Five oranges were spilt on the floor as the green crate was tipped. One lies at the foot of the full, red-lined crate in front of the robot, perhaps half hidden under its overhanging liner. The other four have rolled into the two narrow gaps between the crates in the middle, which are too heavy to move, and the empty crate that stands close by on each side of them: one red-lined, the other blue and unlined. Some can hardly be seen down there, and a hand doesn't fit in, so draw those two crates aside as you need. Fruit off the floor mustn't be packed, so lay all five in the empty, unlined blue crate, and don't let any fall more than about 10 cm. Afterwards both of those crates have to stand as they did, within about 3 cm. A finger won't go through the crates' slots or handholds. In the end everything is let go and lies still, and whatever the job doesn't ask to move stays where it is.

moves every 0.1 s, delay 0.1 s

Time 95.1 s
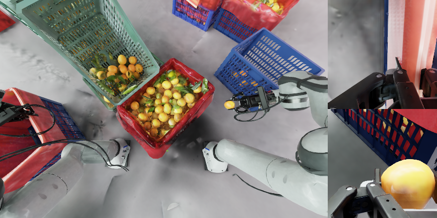C573 R602670308414551497492494600053e603561236 L297656287498600497428496431015e386568209

R520484510503493495490
R519483511503492494490
R521485511505490492490
R519484512504491493490
R518483511504491494490
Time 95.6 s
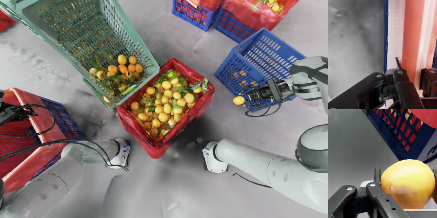C573 R615660314423563488475489596053e603562238 L297656287498600497428496431015e386568209

R522486512505490492490
R518486512504492493490
R517483512503491494490
R521485511504489492490
R518485512504491493490
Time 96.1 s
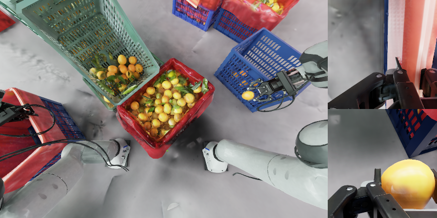C573 R625655318434573482460486591053e604562240 L297656287498600497428496431015e386568209

R516483511504491494490
R522486511505490493490
R519486512504492493490
R516485512503492494490
R521487513504490493490
